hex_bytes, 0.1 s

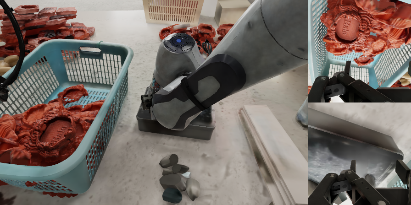R 20 527 557, -9 93 36, -98 -2 -19, 66. L -348 282 330, -3 88 47, -100 0 -7, 88. Camera 672, 0 66 75, 100 0 0

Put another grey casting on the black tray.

8887FC7F17FC8407C72E6800800800800800800000
